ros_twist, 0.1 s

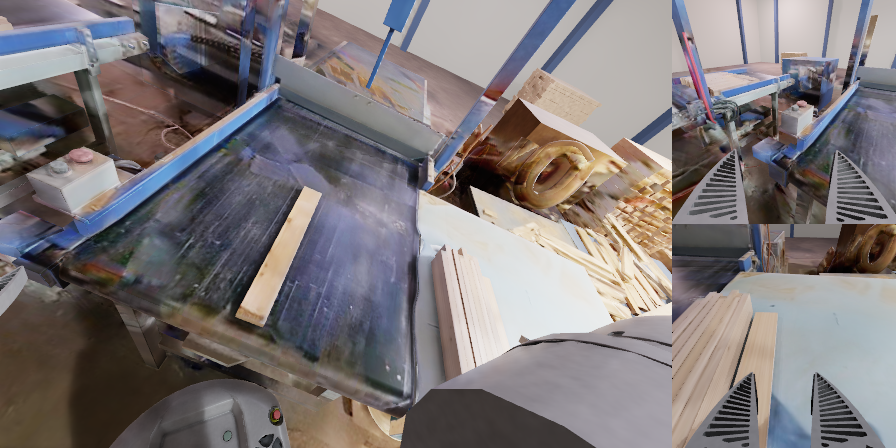R 23 -803 86, 66 -40 -64, -51 -86 1, 73. L 350 253 194, 93 -2 -38, -2 -100 0, 119. Base. Head -29 51. Camera 68 -4 613, 54 -48 -69, -35 -87 33

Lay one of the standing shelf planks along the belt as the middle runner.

right_twist: {linear: {x: 0.000, y: 0.000, z: 0.000}, angular: {x: 0.00, y: 0.00, z: 0.00}}
right_gripper: {position: 0.078}
left_twist: {linear: {x: 0.000, y: 0.000, z: 0.000}, angular: {x: 0.00, y: 0.00, z: 0.00}}
left_gripper: {position: 0.119}
cmd_vel: {linear: {x: 0.000, y: 0.000}, angular: {z: 0.00}}
head: {pan: 0.00, tilt: 0.00}
